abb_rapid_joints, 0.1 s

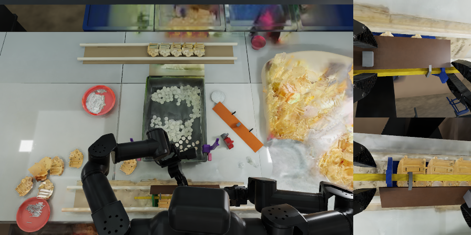R joints -40 -76 95 -150 -17 59 14, 132 -188 91, 0 26 -97, 100 1 0, 35. L joints -66 31 -102 -98 63 53 -43, 174 12 98, -65 -39 -65, -71 0 70, 43. Camera 74 59 1389, 35 0 -94, 0 -100 0
T_ROB_R: MoveAbsJ [-39.8,-75.9,94.6,-150.3,-17.1,59.3,14.5], vmax, fine, tool0;
T_ROB_R: g_MoveTo 35.5;
T_ROB_L: MoveAbsJ [-65.7,31.0,-101.9,-98.2,62.8,53.0,-43.3], vmax, fine, tool0;
T_ROB_L: g_MoveTo 43.3;

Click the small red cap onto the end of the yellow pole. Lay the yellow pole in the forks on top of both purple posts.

T_ROB_R: MoveAbsJ [-39.8,-76.0,94.6,-150.3,-17.0,59.2,14.5], vmax, fine, tool0;
T_ROB_R: g_MoveTo 53.8;
T_ROB_L: MoveAbsJ [-66.1,31.0,-101.7,-98.2,63.0,53.2,-43.6], vmax, fine, tool0;
T_ROB_L: g_MoveTo 54.2;
